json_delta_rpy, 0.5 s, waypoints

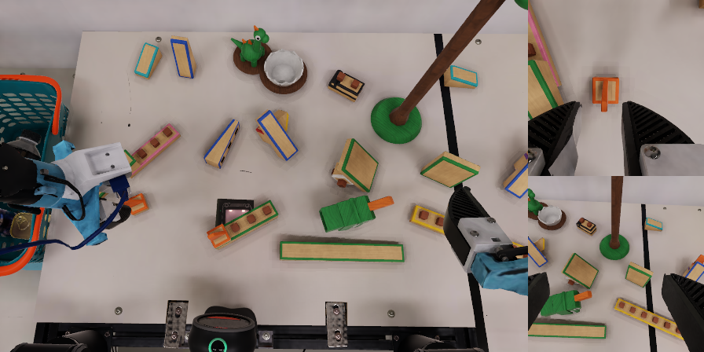R 202 -280 316, 76 3 -65, 5 -100 1, 94. L 252 232 74, 10 -23 -97, -89 -45 1, 33. Camera 117 -22 690, 28 1 -96, 1 -100 0

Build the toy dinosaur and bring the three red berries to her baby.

{"right": {"position": {"x": 0.1, "y": -0.1, "z": 0.0}}, "left": {"position": {"x": 4.6, "y": -12.4, "z": -40.0}, "rotation": {"roll": 0.0, "pitch": -0.7, "yaw": -0.3}, "grip": 0.34}}
